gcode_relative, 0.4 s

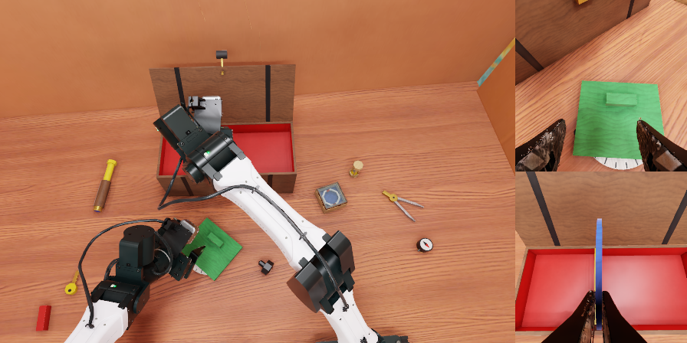R 476 37 249, 70 -4 -71, -7 -100 -1, 4. L 280 117 89, 54 -48 -69, -67 -74 0, 67. Camera 62 -36 909, 43 -3 -90, -9 -100 -1

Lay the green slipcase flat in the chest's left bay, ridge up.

T1 G91 G1 X-0.5 Y0.1 Z-2.2 A0.0 B0.0 C0.0 S0.0
T2 G91 G1 X-10.7 Y-9.7 Z-9.0 A0.1 B1.0 C-1.5 S67.2
